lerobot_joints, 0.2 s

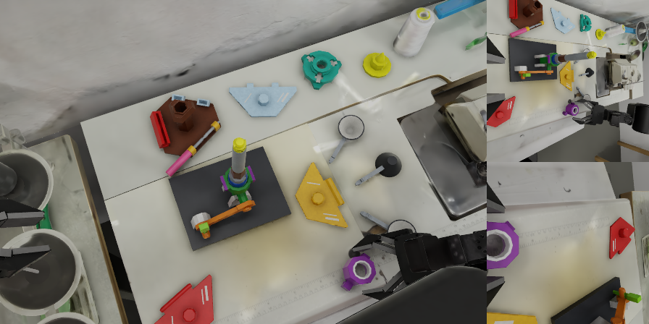R joints -18 -89 85 -130 -22 -3 3, 144 -179 30, 19 70 -69, 97 -25 2, 65. L joints 43 87 54 -130 51 28 -70, 318 223 334, -6 -71 -70, -100 9 0, 32. Camera 148 47 799, 32 -14 -94, -39 -92 0
{"right_j1.pos": -18.0, "right_j2.pos": -89.2, "right_j3.pos": 85.3, "right_j4.pos": -130.1, "right_j5.pos": -22.5, "right_j6.pos": -3.1, "right_j7.pos": 2.9, "right_grip.pos": 61, "left_j1.pos": 42.5, "left_j2.pos": 87.4, "left_j3.pos": 53.8, "left_j4.pos": -130.0, "left_j5.pos": 50.6, "left_j6.pos": 27.5, "left_j7.pos": -70.3, "left_grip.pos": 30}

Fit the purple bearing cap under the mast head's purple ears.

{"right_j1.pos": -18.0, "right_j2.pos": -88.5, "right_j3.pos": 85.3, "right_j4.pos": -129.5, "right_j5.pos": -22.4, "right_j6.pos": -3.0, "right_j7.pos": 2.9, "right_grip.pos": 63, "left_j1.pos": 42.5, "left_j2.pos": 87.4, "left_j3.pos": 53.8, "left_j4.pos": -130.0, "left_j5.pos": 50.6, "left_j6.pos": 27.5, "left_j7.pos": -70.3, "left_grip.pos": 31}
